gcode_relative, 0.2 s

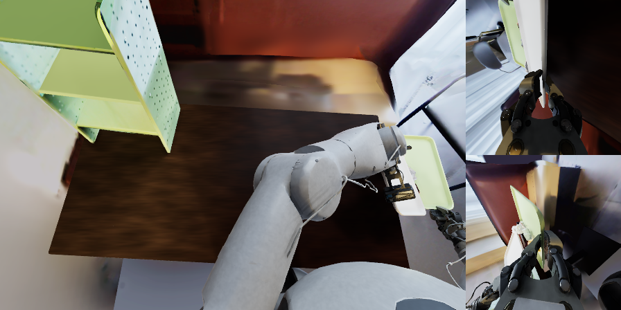R 319 -558 -20, 87 -5 -49, -49 0 -87, 5. L 412 -277 138, 8 -56 -82, -10 82 -57, 4. Camera 138 215 866, 39 -2 -92, 1 -100 3

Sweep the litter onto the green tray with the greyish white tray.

T1 G91 G1 X0.0 Y0.0 Z0.0 A0.0 B0.0 C0.0 S0.0
T2 G91 G1 X-3.3 Y-12.0 Z0.9 A-1.1 B-0.1 C0.6 S0.0
